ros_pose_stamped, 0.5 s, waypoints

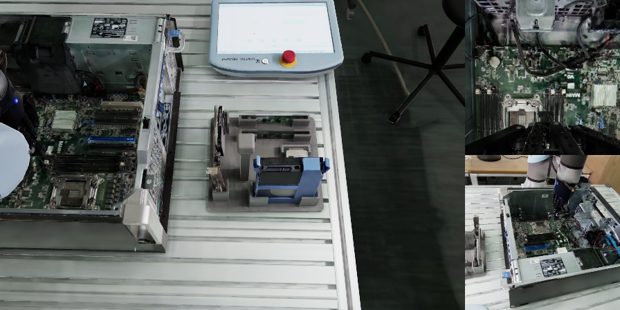R 377 -11 126, 1 0 -100, 100 0 1, 2. Camera 60 -361 734, 46 2 -89, 2 -100 -1
pose: {position: {x: 0.3772, y: -0.0110, z: 0.1257}, orientation: {x: 0.707, y: 0.707, z: 0.004, w: 0.003}}
gripper: {position: 0.0022}

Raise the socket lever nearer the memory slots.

pose: {position: {x: 0.3773, y: -0.0096, z: 0.1257}, orientation: {x: 0.707, y: 0.707, z: 0.002, w: -0.001}}
gripper: {position: 0.0245}
